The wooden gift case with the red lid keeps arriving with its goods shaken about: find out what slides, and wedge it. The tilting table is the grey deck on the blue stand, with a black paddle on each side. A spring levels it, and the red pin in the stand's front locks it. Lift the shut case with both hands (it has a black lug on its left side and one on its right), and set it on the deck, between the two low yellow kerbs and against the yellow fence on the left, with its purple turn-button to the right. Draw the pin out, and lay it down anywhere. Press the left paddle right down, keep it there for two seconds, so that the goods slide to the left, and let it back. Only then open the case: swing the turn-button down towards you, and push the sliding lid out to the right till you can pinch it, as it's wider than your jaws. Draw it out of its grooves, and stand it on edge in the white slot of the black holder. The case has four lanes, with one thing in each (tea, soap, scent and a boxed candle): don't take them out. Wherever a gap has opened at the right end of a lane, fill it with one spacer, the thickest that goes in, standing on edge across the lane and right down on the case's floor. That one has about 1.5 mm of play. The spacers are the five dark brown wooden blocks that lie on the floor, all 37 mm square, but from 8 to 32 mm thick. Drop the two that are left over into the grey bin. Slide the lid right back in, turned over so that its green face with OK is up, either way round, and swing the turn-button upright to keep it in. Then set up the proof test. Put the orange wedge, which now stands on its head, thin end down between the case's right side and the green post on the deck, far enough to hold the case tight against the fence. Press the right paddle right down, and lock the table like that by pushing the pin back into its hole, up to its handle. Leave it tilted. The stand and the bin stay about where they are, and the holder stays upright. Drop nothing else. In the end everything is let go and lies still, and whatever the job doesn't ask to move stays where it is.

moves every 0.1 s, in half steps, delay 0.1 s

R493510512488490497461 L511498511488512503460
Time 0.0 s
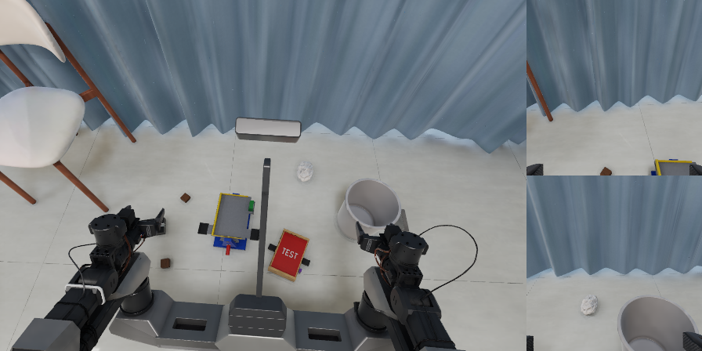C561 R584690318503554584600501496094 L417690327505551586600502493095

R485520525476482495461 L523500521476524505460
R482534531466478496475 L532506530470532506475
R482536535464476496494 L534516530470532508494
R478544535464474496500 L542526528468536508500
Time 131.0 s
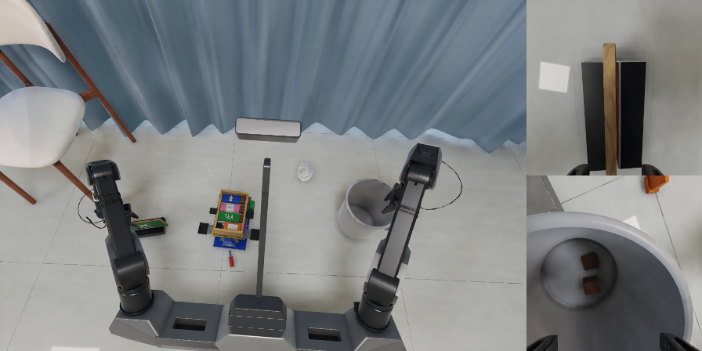C561 R624753359474596492456481412065 L367791352521597514483490598035

L512518501
L510518503
L508518504
L508514504
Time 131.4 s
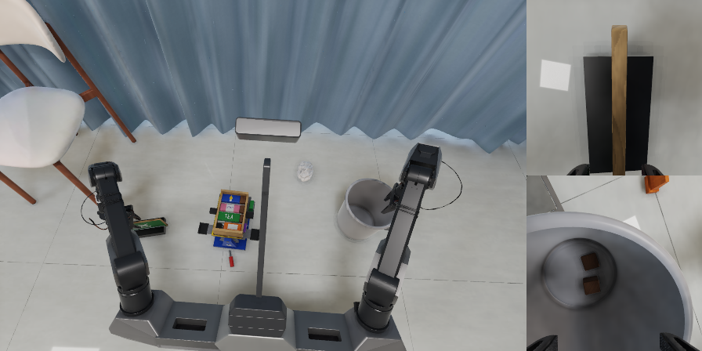C561 R624753359474596492456481412065 L368794352522597514483490598035

L508508502
L506504504
L504502504
L504502504
L506502502
L504502502
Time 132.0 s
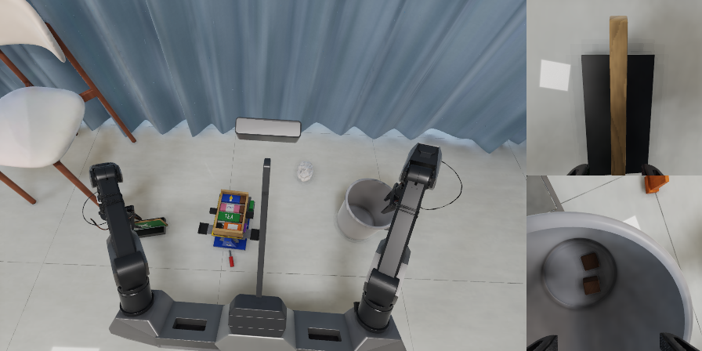C561 R624753359474596492456481412065 L368796352522597514483490598035

hold
hold
hold
R500500500500500500480 L500500500500500500465
R500500500500500500480 L500500500500500500465
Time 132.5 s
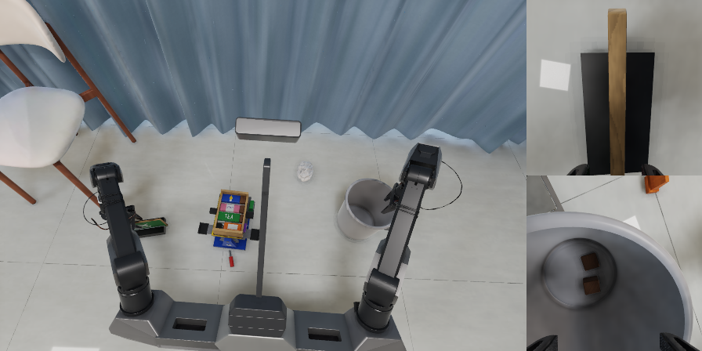C561 R624753359474596492456481412061 L369796352522597513483490598027

R500500500500500500489 L500500500500500500480
L500500500500500500495
L500500500500500500495
L500500500500500500495
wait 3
L500490500
L500480500
L500458500
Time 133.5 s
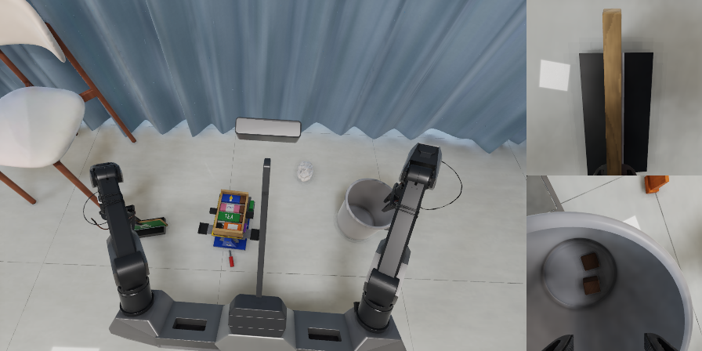C561 R624753359474596492456481412046 L369795352522597514483490598006

L500442502
L509452514508514504495
L519468523517526509495
L530478526521532509495
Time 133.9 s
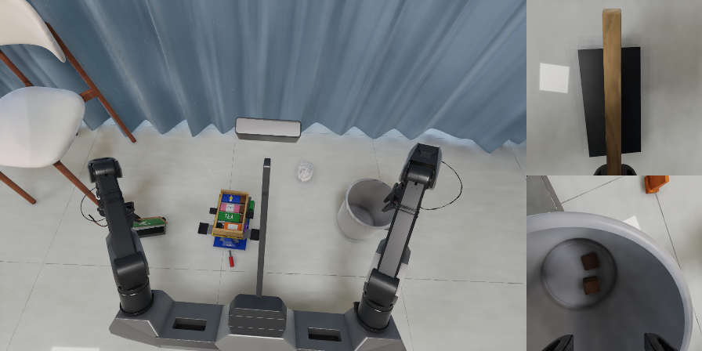C561 R624753359474596492456481412046 L370788354521597515489487599006

L538482526518534507495
L536480528519534509495
L532480528519534511495
L534478528519534509495
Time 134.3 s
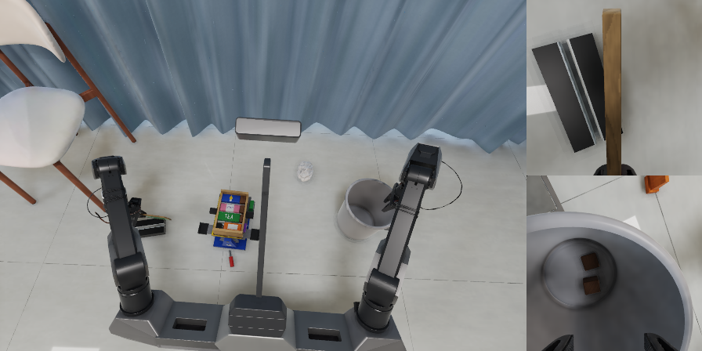C561 R624753359474596492456481412046 L376785359519595523514474596006

L534478528519534509495
L534478528519534509495
L532478528519534511495
L532476526519532511495
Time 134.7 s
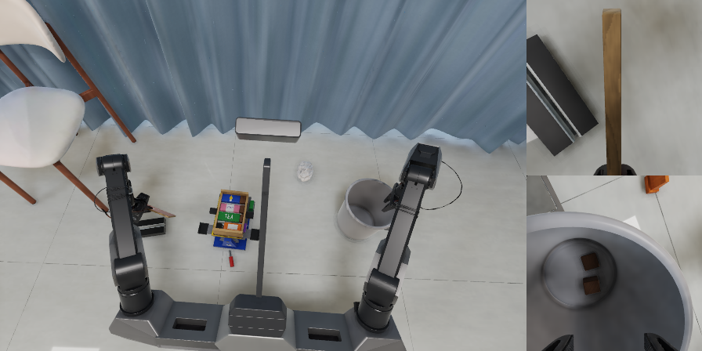C561 R624753359474596492456481412046 L382782364519593531539464585006

L534476526521532509495
L534476526521534509495
L534476526519534509495
L536476526521532509495
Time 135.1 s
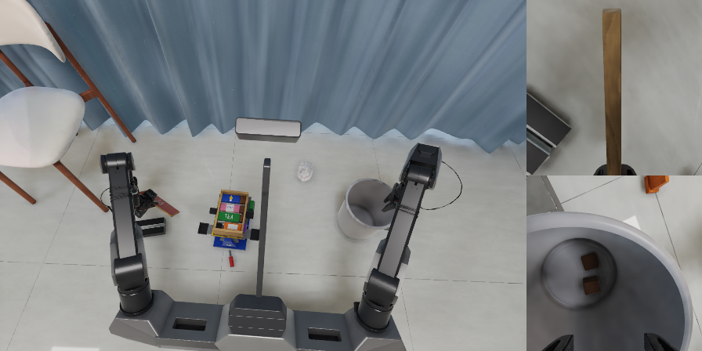C561 R624753359474596492456481412046 L388778369520590539560458568006

L536474528521532509495
L537474524521534511495
L538474526521534511495
L538474526521532509495
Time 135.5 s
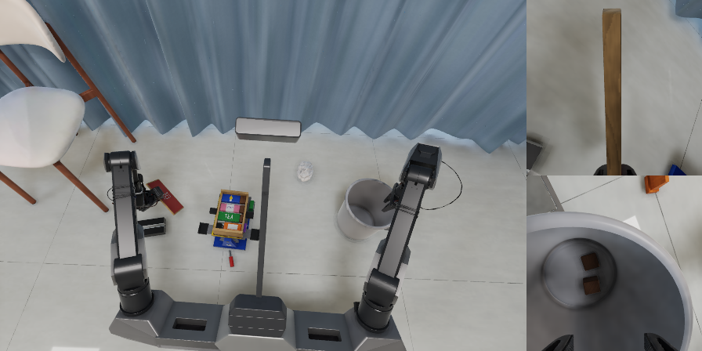C561 R624753359474596492456481412046 L395774374523586546577455546006

L537474524523532509495
L539474524523532509495
L541474522520532507495
L541472522522534507495
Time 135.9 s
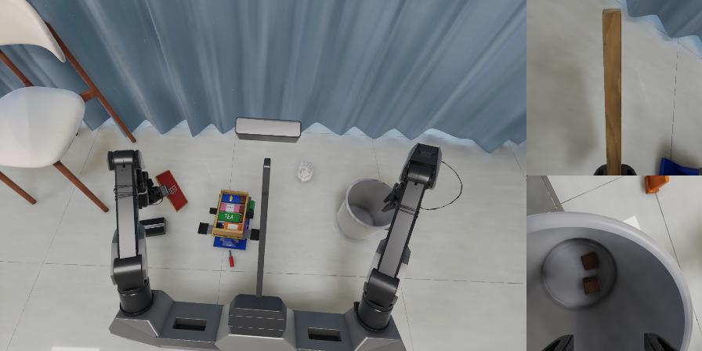C561 R624753359474596492456481412046 L402770379528581552588457521006

L539472522525532509495
L541474520523532509495
L545474517522532507495
L545472517524532507495
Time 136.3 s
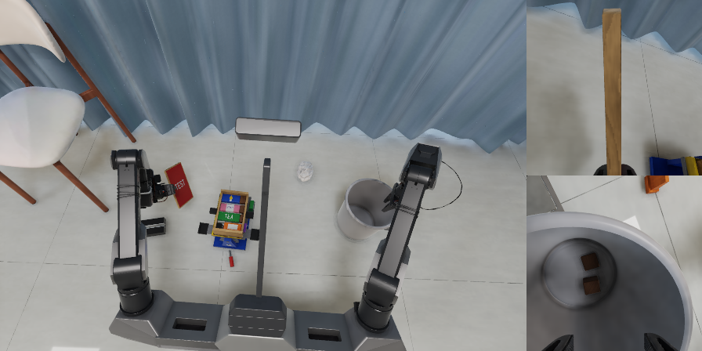C561 R624753359474596492456481412046 L410766383535574557592462494006

L545472515524532507495
L547474513522532505495
L547474513524532505495
R470500506509496510500 L547474513526532507495
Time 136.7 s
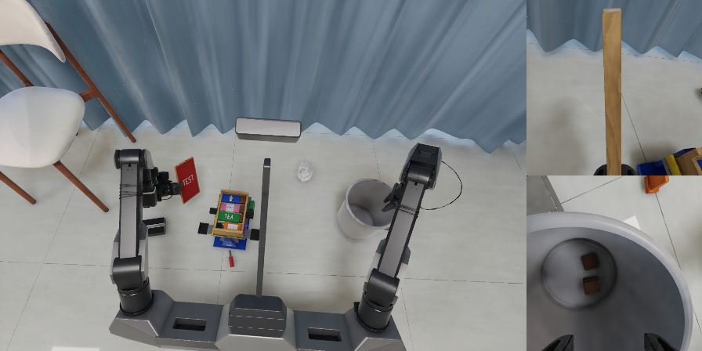C561 R624753359474596492456481412046 L419762386544567560590469468006

R441500511517492517500 L549474511526532505495
R422498510519488519500 L546478505522530503495
R419494513519488519500 L542480504520526503495
R435494512515490517500 L532484504516520503495
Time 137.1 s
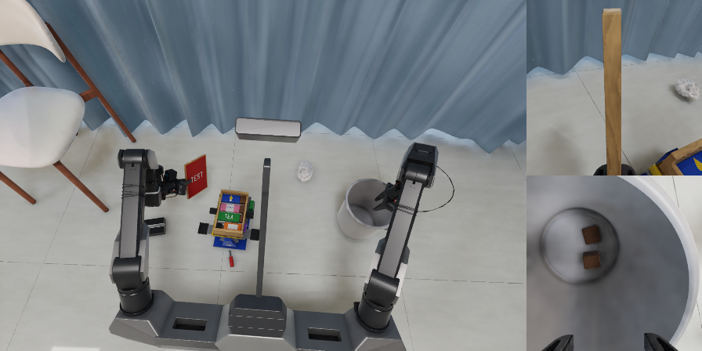C561 R614754361464593501462487408046 L427758388554559559581480446006

R434494510517490517500 L534484502518520501495
R429496512521488519500 L538480504520524501495
R434496506515490515500 L534484502518522501495
R434494508515490515500 L536484502518520501495
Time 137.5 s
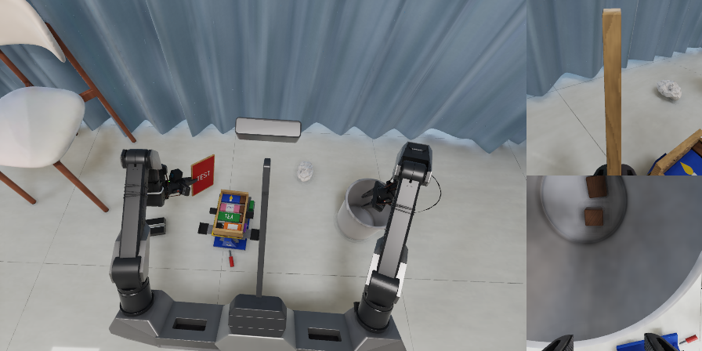C561 R602753363453588510470494405046 L434755388562554557573488433006

R426492510519488519500 L540482500522524503495
R436494506515490517500 L536486500518522501495
R436494504515490517500 L536486500518520499495
R428494506519488519500 L540484498520524499495
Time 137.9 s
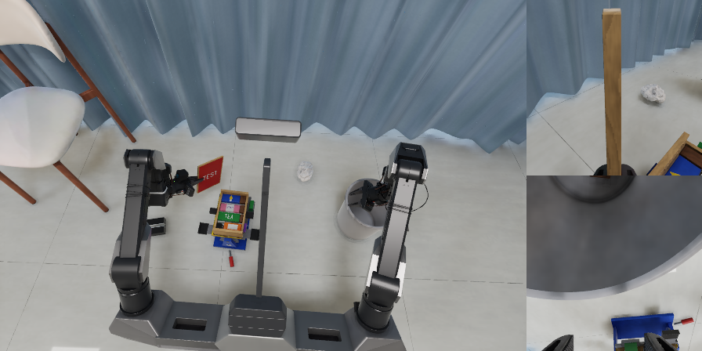C561 R589752365442580516477503403046 L441753388569548554563498422006

R438494504515490515500 L538486496516520499495
R436494502515490517500 L538486496518520499495
R428490506519488521500 L544484493522526499495
R440494501515490517500 L536486496518520499495
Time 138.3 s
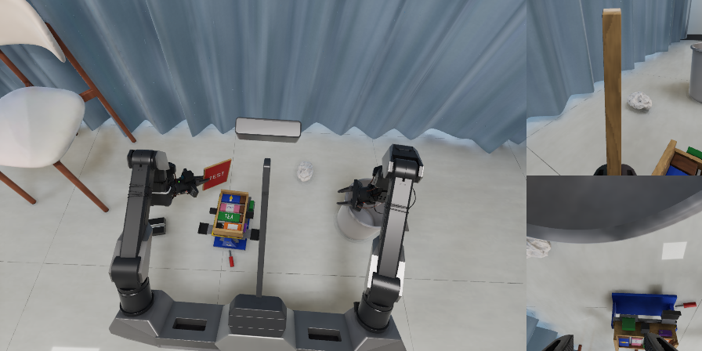C561 R577751367432570522483513402046 L448751386577542549550509414006

R440494499515490515500 L538486494518520497495
R430492500517488519500 L545484489522524497495
R440494497513488517500 L538488492518520497495
R440496495513488517500 L539488490518520497495
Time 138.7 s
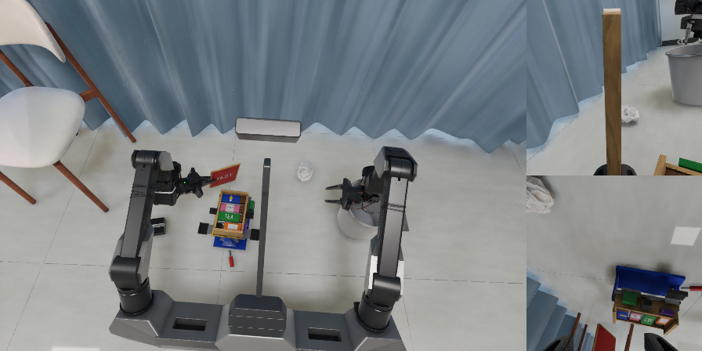C561 R565749368423559524488524404046 L456749385583535542538519409006

R430494498517486519500 L545488487522524497495
R440496493511488515500 L541488488518520495495
R440494493513488517500 L541488486518520495495
R432490498517488521500 L547488483522524495495
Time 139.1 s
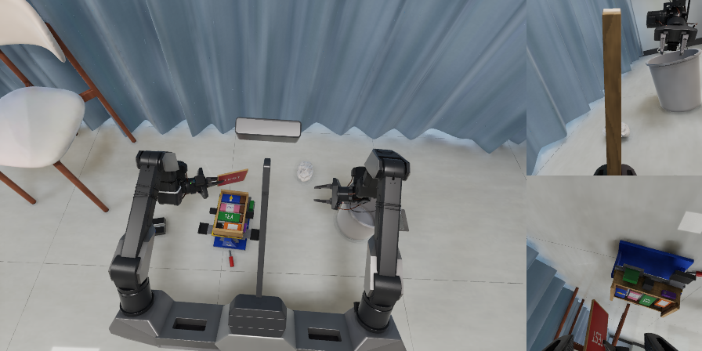C561 R554747369415547524492534406046 L464747382589529534525530408006

R444496493513490515500 L541490486516520495495
R441496489513488515500 L543490486518520495495
R431490492517486521500 L549488481524522493495
R441494491513488517500 L543488484518518493495
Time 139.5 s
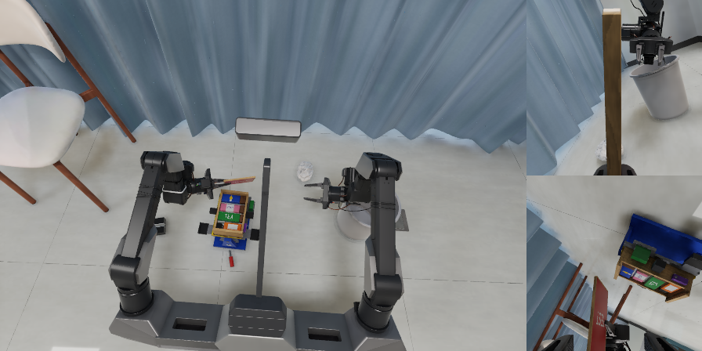C561 R543744370409533523494545411046 L472745379594523525513542410006

R441496487511488515500 L545490479518520493495
R433490490517486519500 L553490477522524493495
R443492491515488515500 L545488481516518493495
R441496489513488515500 L547488479516518491495
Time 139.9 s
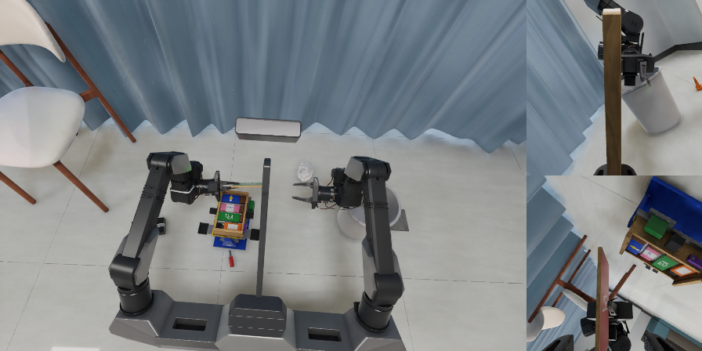C561 R531742368404520518496554416046 L481744375598517514503552415006

R435488492517488519500 L553488475522522491495
R443492491515490515500 L547490477518518491495
R452502493506494508500 L525492489508510494495
R456506499 L506496498
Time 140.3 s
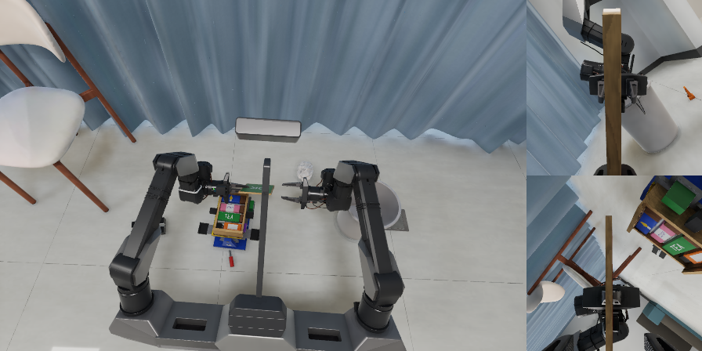C561 R521740368401509513495561421046 L490743371599511505497561421006

R458504502
R468502502 L500496500
R474502501 L500494502
R476502501 L500494500
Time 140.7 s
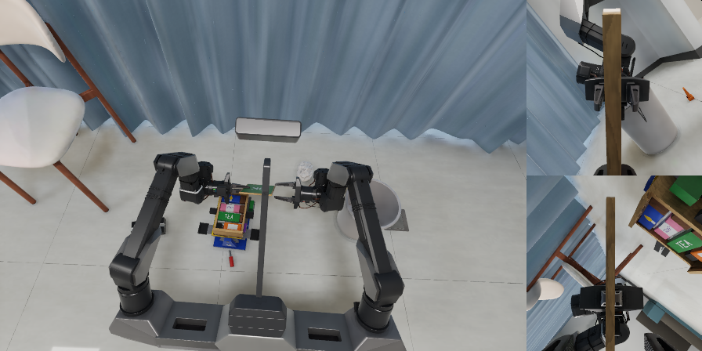C561 R515740368401508513495562422046 L490743371599511504496561421006

R478504499 L498496502
R482504499
R486504501
R486502501
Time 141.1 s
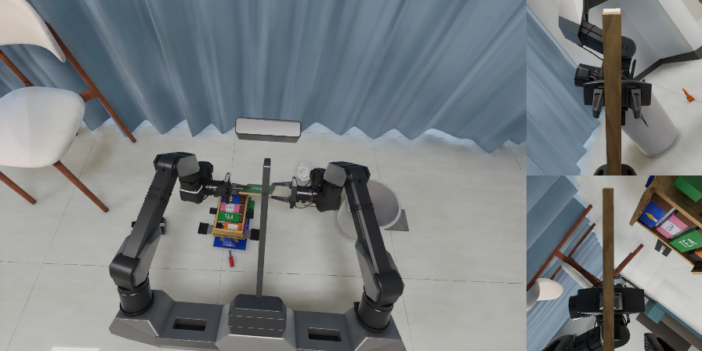C561 R511741368401508513495562422046 L490743371599510503496562421006

R484502501
R486502501
R490502501
R496502500
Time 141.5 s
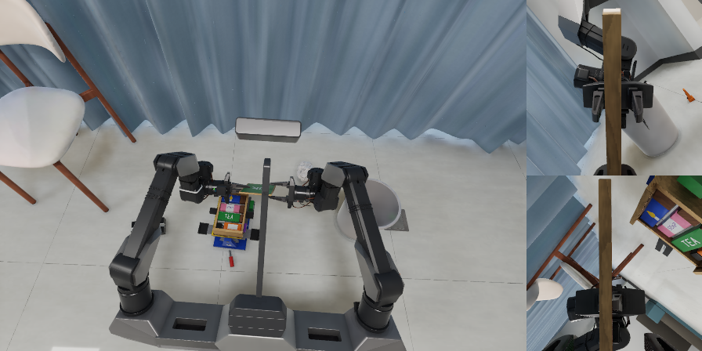C561 R509741369401508513495562422046 L490742371599510503496562422006

hold
hold
R498502500498500500460
R498500500498500500460
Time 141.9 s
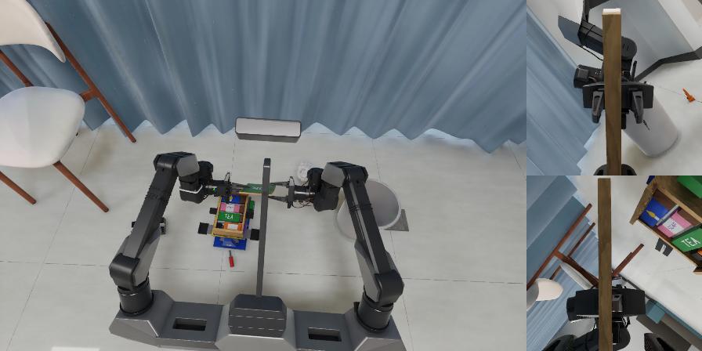C561 R509741369401508513495562422038 L490742371599510503496562422006

R498500498500500500470
R500500500500500500490
R500500498500500500495
R500500498500500500495
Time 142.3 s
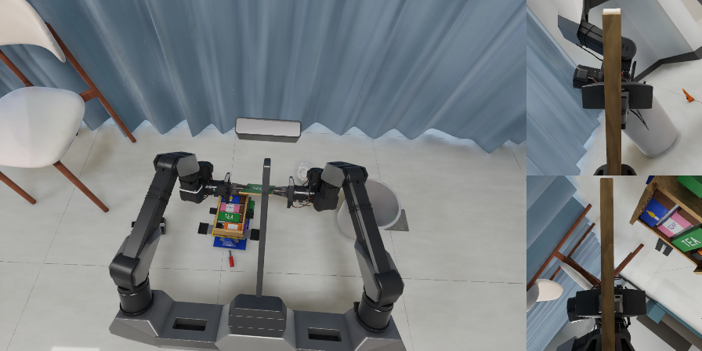C561 R509741369401508513495562422006 L490742371599510503496562422006

R500500498500500500495
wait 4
L500500500500498500515
L500500500500498500515
L500504496498500502510
L500506496
hold
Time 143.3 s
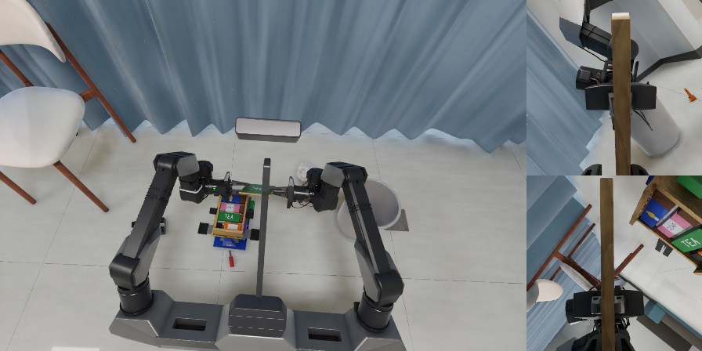C561 R508741369401508513495562422006 L490742371599510503496563422019

hold
hold
L486500499
L470498498
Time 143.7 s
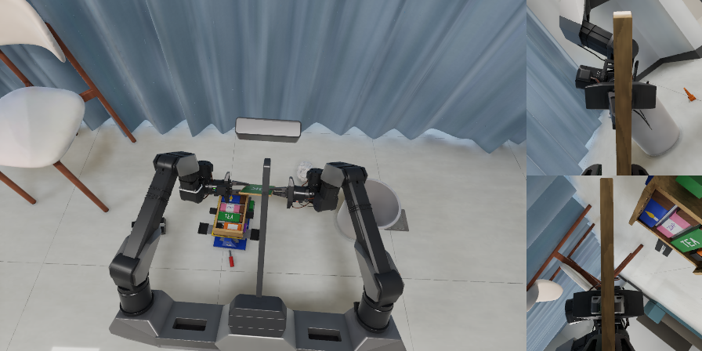C561 R508741369401508513495562422006 L490742371599510504496563422019

R510498501 L452496497
R520498499 L436496500
R520516495514498497495 L442520501491494513500
R518536491530496494495 L452544501481490523500
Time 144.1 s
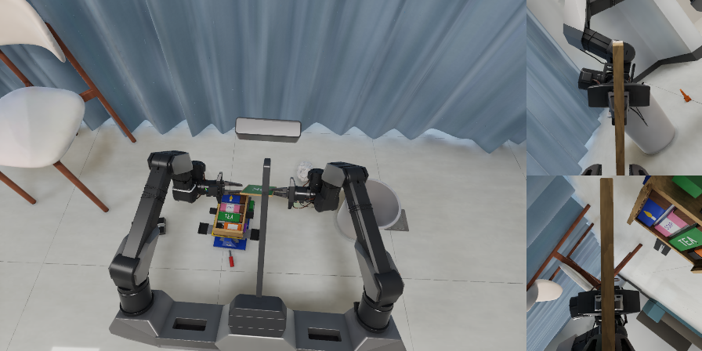C561 R510742368401508512496563423006 L482742370599512503495562421019

R513550485532494494495 L458554498476490527500
R511558483532494492495 L458554498476490527500
R511556485532496492495 L456554503476490527500
R513554483530496494495 L454552503478490527500
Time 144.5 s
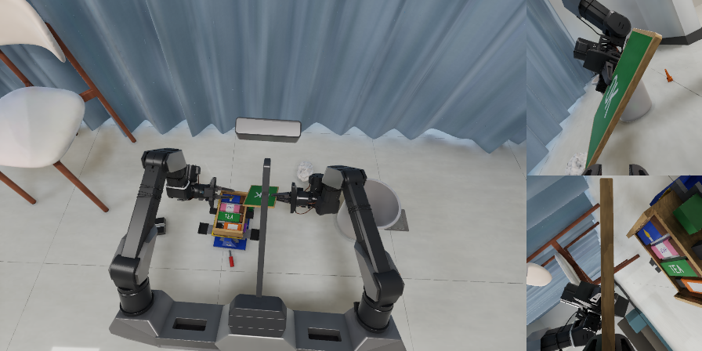C561 R512750365401511511502581441006 L473753369595531506491546412019

R513554483532494494495 L452552503478492529500
R513554485534494494495 L454550501478492529500
R513554483532496494495 L454548503478492529500
R513554483532496494495 L452550501478494529500
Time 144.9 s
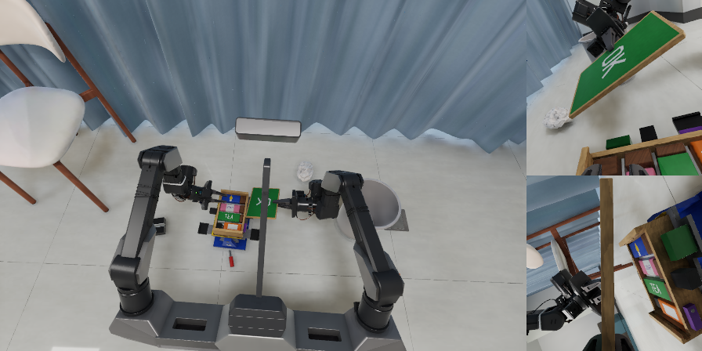C561 R514759362401513510508593463006 L464764369586551505488528405019

R513554481532496494495 L450550501478494529500
R513554481532494494495 L450550497476494529500
R513554481532494494495 L450550495476496527500
R513552483530496494495 L452550497478496527500
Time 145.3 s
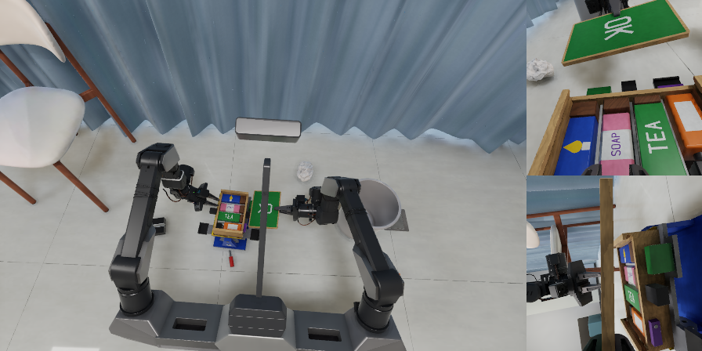C561 R516769359402515510514598488006 L455774368573569497488509401019

R509534487516498497495 L468532500487496517500
R498518494 L488532499494498504500
R486506503 L496538498
R484504505 L496544496
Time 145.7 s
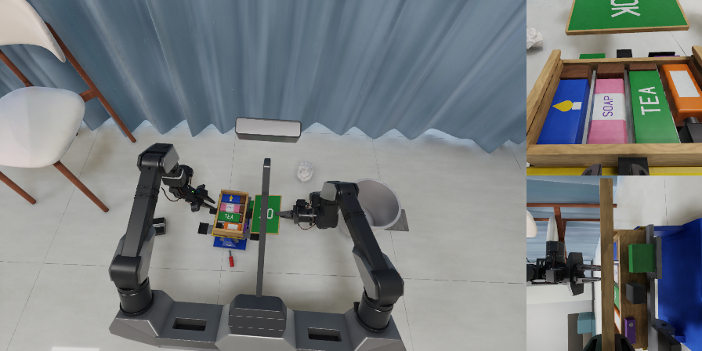C561 R517775357402516510516599497006 L450781368566575493489501401019

R486502501 L496530496
R488502501 L492524498
R488502503 L488520501
R488502503 L488520501
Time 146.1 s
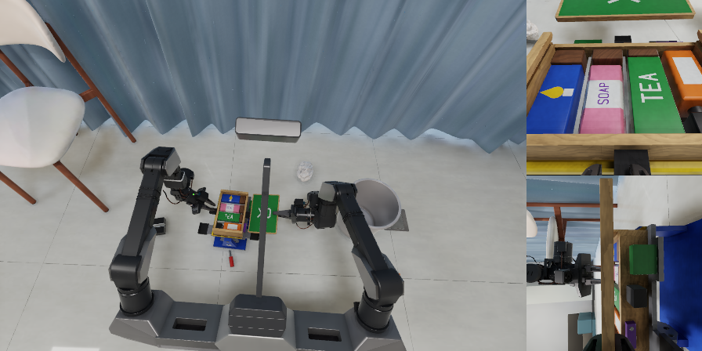C561 R515775357402516510516599498006 L450785368566575492489499401019

R488502501 L486522501
R490502501 L488520501
R488502501 L490514501
R486502503 L492510500
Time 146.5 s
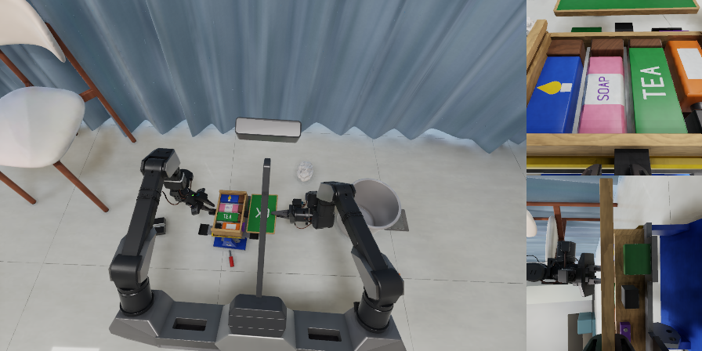C561 R513775358402516510516599498006 L449788368566574492489499401019

R486502503 L494508500
R492500502 L494506500
L494506500
L494504500
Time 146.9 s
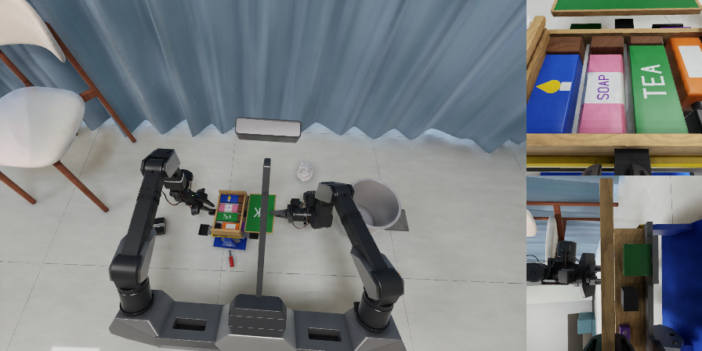C561 R511775358402516510515599498006 L449788368566575492489499401019

L496504500
L498502500
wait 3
R494502500
R490500503
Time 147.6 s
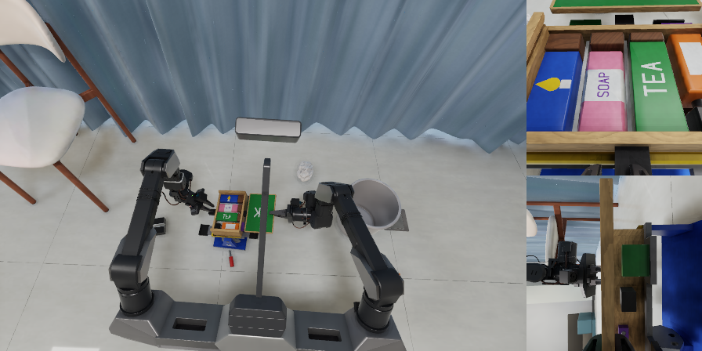C561 R511775358402516510515599498006 L448789368566575492489499401019

R486500501
R484502501
R484502499
R484502499
